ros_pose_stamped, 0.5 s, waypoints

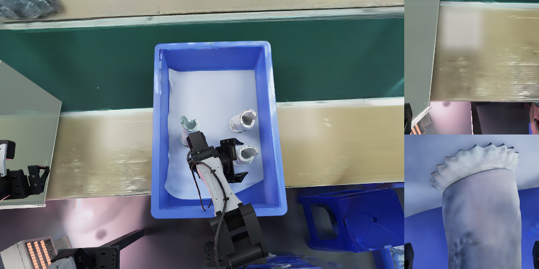R 311 -290 85, 17 -76 -62, 98 8 17, 97. L 270 294 315, 46 -1 -89, 2 -100 2, 98. Camera 179 -148 965, 25 -1 -97, -5 -100 0
right_pose: {position: {x: 0.3109, y: -0.2904, z: 0.0846}, orientation: {x: 0.637, y: 0.638, z: -0.231, w: 0.366}}
right_gripper: {position: 0.0971}
left_pose: {position: {x: 0.2701, y: 0.2939, z: 0.3145}, orientation: {x: 0.971, y: 0.011, z: 0.238, w: 0.006}}
left_gripper: {position: 0.0982}

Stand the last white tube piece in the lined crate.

right_pose: {position: {x: 0.2898, y: -0.2438, z: 0.1889}, orientation: {x: 0.595, y: 0.673, z: -0.209, w: 0.386}}
right_gripper: {position: 0.0981}
